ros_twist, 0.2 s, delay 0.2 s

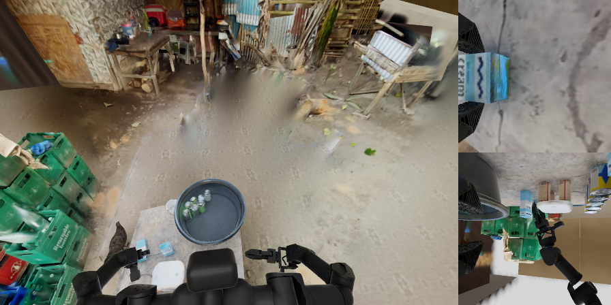R 266 -164 232, 19 98 -9, 0 9 100, 37. L 375 520 16, 33 9 -94, -27 96 0, 57. Camera -64 -55 1442, 68 -4 -73, -8 -100 -1

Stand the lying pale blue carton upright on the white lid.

right_twist: {linear: {x: 0.000, y: 0.000, z: 0.000}, angular: {x: 0.00, y: 0.00, z: 0.00}}
right_gripper: {position: 0.038}
left_twist: {linear: {x: -0.032, y: -0.074, z: 0.125}, angular: {x: -0.75, y: -0.07, z: 0.76}}
left_gripper: {position: 0.016}
